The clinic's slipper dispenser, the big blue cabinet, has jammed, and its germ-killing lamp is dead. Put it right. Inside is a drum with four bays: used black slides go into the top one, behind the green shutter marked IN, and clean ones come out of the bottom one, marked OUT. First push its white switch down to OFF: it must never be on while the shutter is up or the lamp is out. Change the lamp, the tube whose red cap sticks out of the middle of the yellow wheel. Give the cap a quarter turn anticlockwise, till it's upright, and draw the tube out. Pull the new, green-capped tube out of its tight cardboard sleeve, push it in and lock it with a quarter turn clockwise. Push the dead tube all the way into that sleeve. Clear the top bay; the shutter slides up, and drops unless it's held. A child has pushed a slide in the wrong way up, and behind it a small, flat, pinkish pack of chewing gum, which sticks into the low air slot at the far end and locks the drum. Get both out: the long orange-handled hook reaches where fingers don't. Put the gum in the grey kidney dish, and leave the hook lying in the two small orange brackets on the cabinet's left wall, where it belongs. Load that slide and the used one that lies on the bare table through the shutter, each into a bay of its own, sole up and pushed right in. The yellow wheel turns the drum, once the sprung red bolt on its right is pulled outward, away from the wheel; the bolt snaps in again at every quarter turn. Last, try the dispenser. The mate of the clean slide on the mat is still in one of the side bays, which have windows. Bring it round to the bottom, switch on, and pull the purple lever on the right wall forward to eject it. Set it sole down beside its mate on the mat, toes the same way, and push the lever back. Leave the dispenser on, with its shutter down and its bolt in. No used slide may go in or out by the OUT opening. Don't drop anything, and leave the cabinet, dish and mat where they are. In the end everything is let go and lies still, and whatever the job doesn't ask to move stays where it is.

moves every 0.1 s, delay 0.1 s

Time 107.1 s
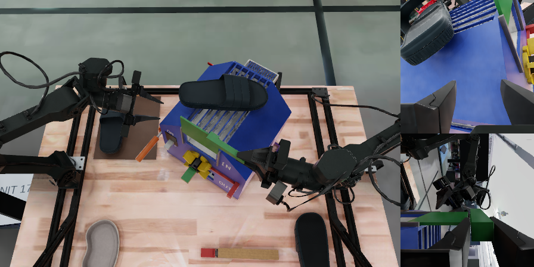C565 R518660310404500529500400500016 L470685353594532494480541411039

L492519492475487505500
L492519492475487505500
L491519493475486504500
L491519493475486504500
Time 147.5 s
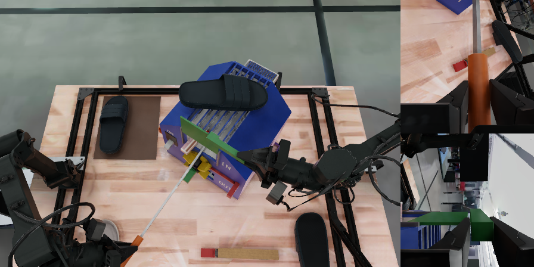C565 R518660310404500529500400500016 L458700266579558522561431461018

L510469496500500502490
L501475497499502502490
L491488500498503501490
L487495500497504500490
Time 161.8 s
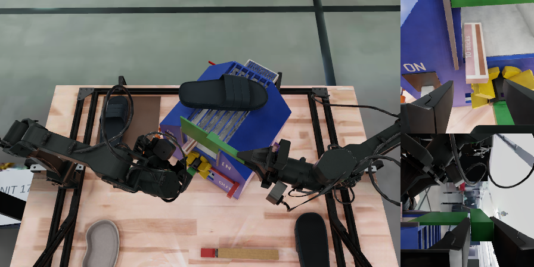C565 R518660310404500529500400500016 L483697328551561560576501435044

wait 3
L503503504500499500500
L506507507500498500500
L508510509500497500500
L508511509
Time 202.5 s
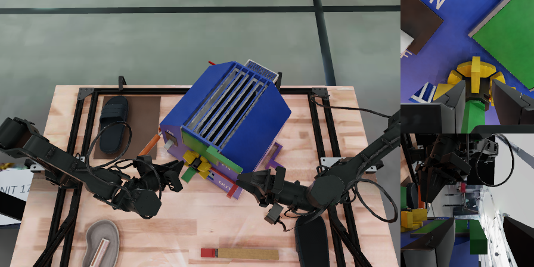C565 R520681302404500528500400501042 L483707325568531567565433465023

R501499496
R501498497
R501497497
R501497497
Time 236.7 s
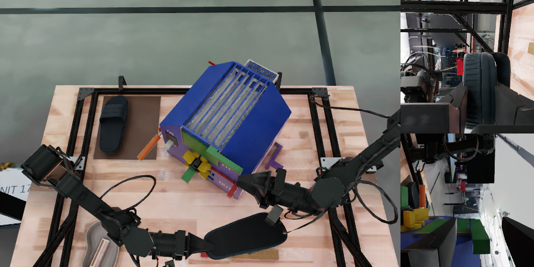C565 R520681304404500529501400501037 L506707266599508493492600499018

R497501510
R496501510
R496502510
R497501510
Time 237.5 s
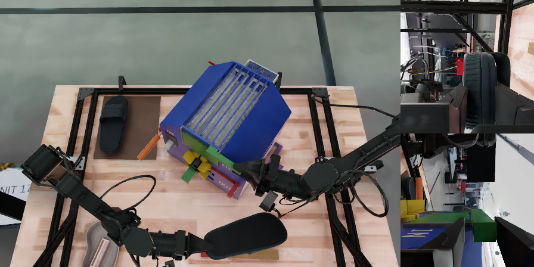C565 R518681311404499529501400501016 L506707266599508493492600499018

R499503500500501499492
R499502499500500499492
R500501499500500500492
R500502500
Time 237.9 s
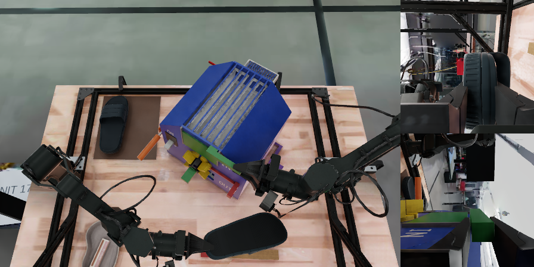C565 R518681311404500529501400501016 L506707266599508493492600499018

R500503499
R500502499
R500502500
R500503500
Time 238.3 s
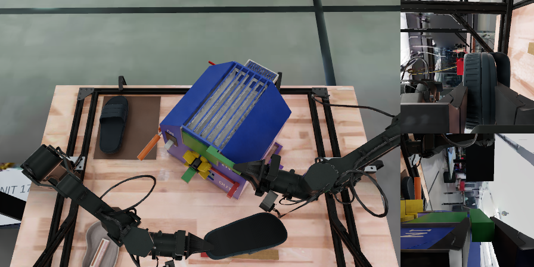C565 R518681311404499529501400501016 L506707266599508493492600499018

R499502499
R500482500
R501461499
R501449500
R501449500
R500469500
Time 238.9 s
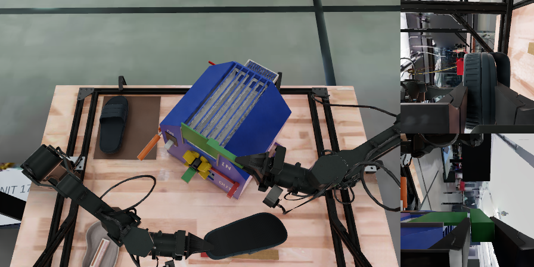C565 R518664311404500529500400501016 L506707266599508493492600499018

R500490500
hold
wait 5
L497497500
L488489501501498499490
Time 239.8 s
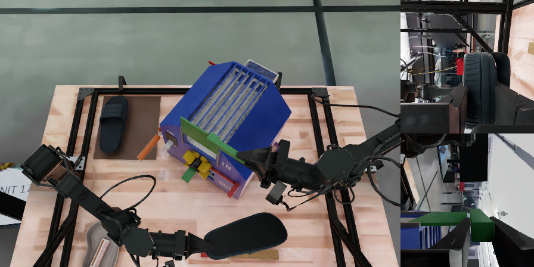C565 R518661311404500529500400501016 L506707266599508493492600499018

L475480504501496498490
L462472507501495497490
L453469512502494497490
L446468517502493496490
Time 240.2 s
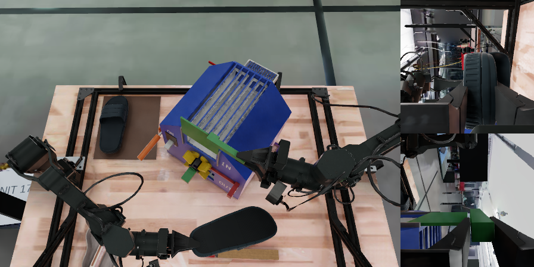C565 R518661311404500529500400501016 L493696268600504499496600500018

L441471524501492496490
L439476530500492497490
L441482535500491498490
L445490537500492499490
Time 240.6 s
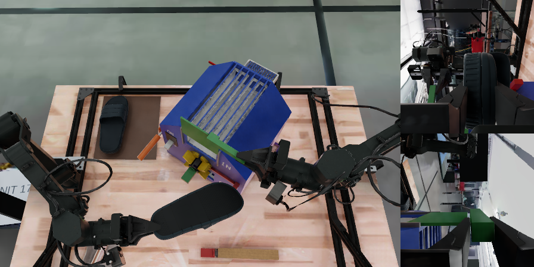C565 R518661311404500529500400501016 L469685279599498510502600501018

L452497538500492500490
L460502535500493500490
L468505530499494500490
L477506523499496501490
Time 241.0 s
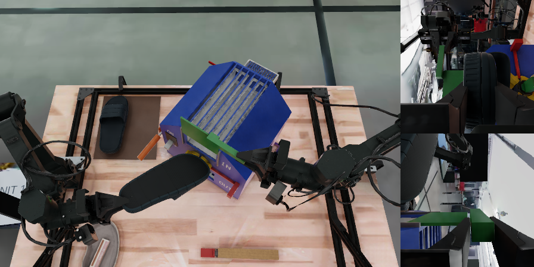C565 R518661311404500529500400501016 L452684293598497520503600501018

L486504514
L495502505
hold
hold
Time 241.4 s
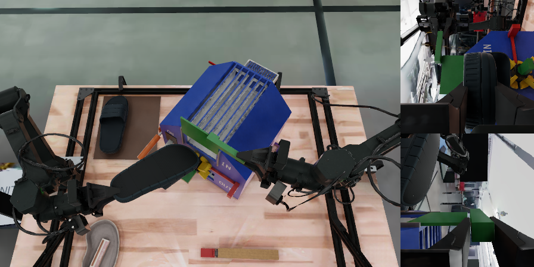C565 R518661311404500529500400501016 L449685297598498522502600500018

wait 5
L506500501500497499490
L512500501501495499490
L514500501501495499490
L515500501500496499490
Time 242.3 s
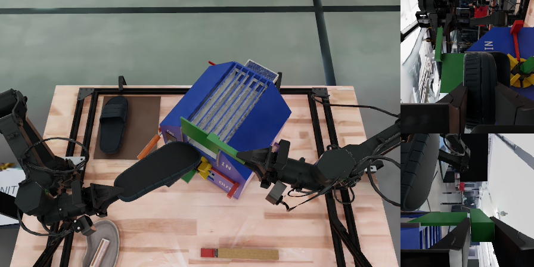C565 R518661311404500529500400501016 L452685297596497527503600502018

L515500501500496498490
L514499501500495498490
L514501501500495498490
L512500500501497499490
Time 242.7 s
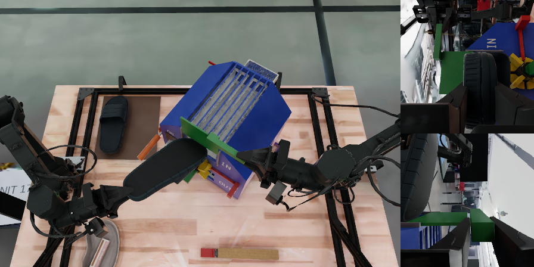C565 R518661311404500529500400501016 L458685297594495533505600502018

L512501502500497499490
L513501503501496499490
L514501504501495499490
L514500503500495499490
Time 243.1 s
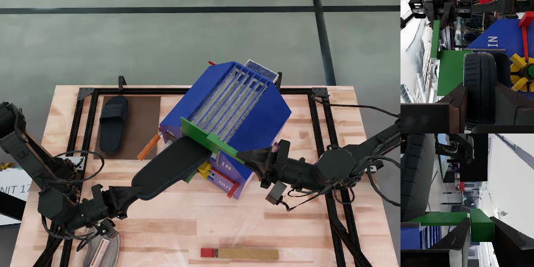C565 R518661311404500529500400501016 L463686299592493538506600504018

L514501504501496499490
L514502504501496499490
L514501504500496499490
L510501502500496500490
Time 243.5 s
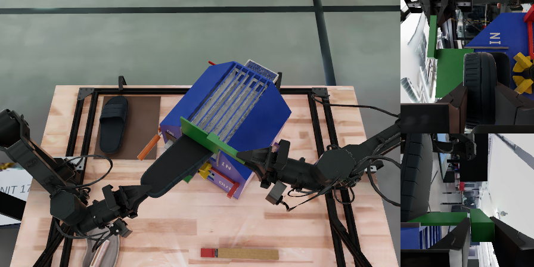C565 R518661311404500529500400501016 L469686300589492544507600505018

L510501504501497499490
L511501507501497499490
L513501508501496499490
L513502507501496499490
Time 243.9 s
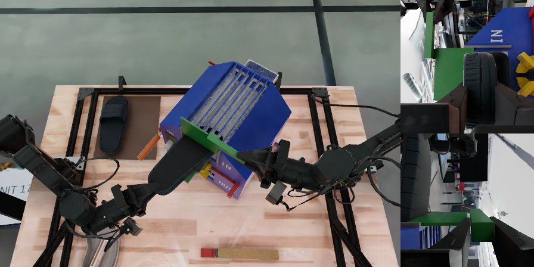C565 R518661311404500529500400501016 L474687302587491548507600506018

L513501507502496499490
L513501508502496499490
L513501508501496498490
L510501506501497499490
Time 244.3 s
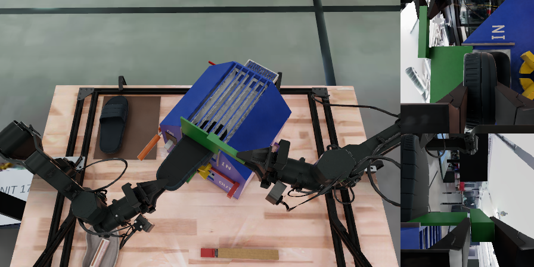C565 R518661311404500529500400501016 L479688305584488553508599509018

L508500506
L508500509501499499490
L509501511
L509501511501499499490
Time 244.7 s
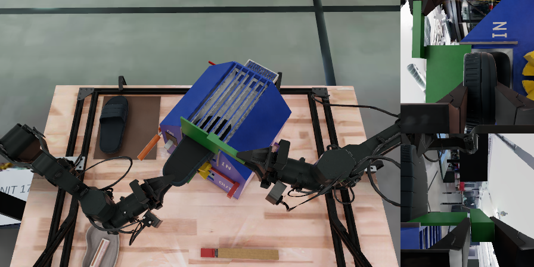C565 R518661311404500529500400501016 L482688309583487554509599510018

L510501511
L510501512501499499490
L510501511
L507500508501499499490
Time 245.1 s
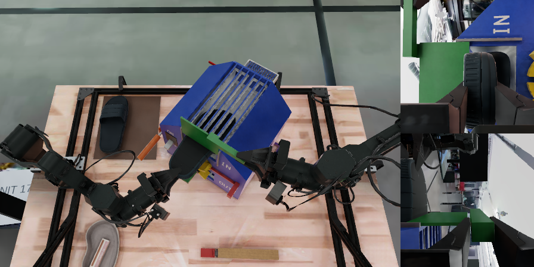C565 R518661311404500529500400501016 L486689313582486555510599511018

L507499508
L508499510
L508500512
L508499512
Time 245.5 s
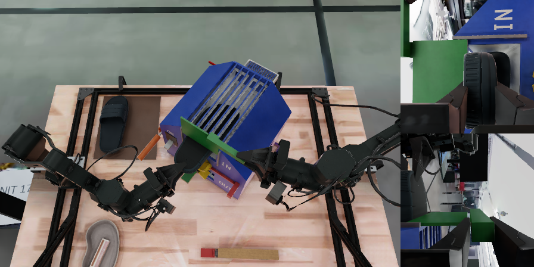C565 R518661311404500529500400501016 L490689318582485556510599512018

L508499512
L509498512
L509499512
L507499509
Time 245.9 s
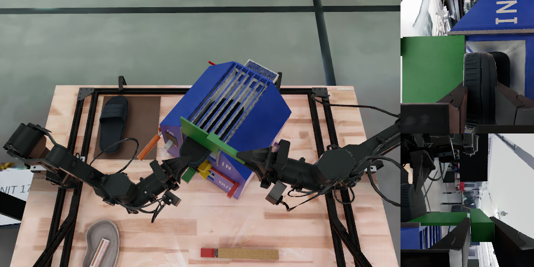C565 R518661311404500529500400501016 L493689322582485556510599512018

L503499505500500499517
L501500501500500500516
L500500500500500500513
hold
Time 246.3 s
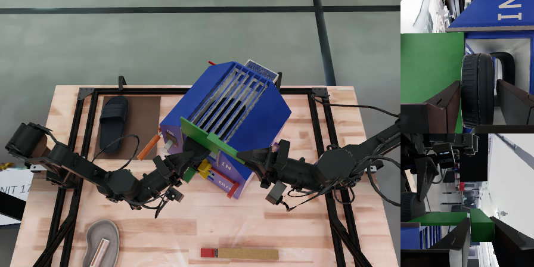C565 R518661311404500529500400501016 L494689324582485556510599512032

hold
hold
hold
L495501496
L490502493
